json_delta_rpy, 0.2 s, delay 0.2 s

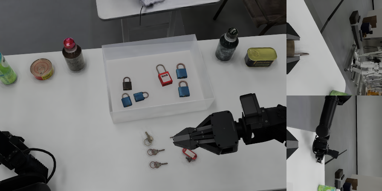R 353 -52 260, 2 96 -27, 100 -2 0, 0. L 498 471 21, 63 66 -41, 73 -69 0, 29. Camera 142 55 870, 48 -5 -88, -11 -99 0

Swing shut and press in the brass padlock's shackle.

{"left": {"position": {"x": -6.6, "y": -27.4, "z": 27.2}, "rotation": {"roll": 0.8, "pitch": -1.0, "yaw": -8.5}, "grip": 0.17}}
